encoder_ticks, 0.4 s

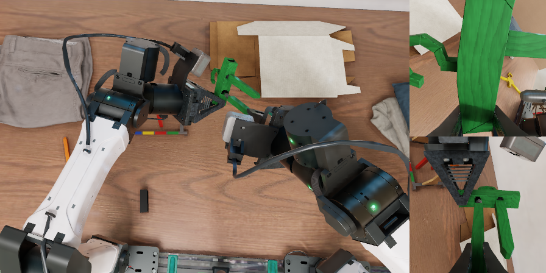R joints 42 68 78 -46 4 -51, 266 -30 353, 66 47 -59, 72 -19 67, 10. L joints -14 85 71 -35 52 -3, 322 35 272, 20 -86 -47, -60 -49 63, 21. Camera 48 39 921, 29 2 -96, 6 -100 0
2525,2821,2934,1525,2094,1462,10,1885,3014,2852,1648,2643,2009,21

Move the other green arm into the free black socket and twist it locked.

2522,2828,2914,1545,2106,1460,0,1885,3014,2852,1648,2643,2009,7
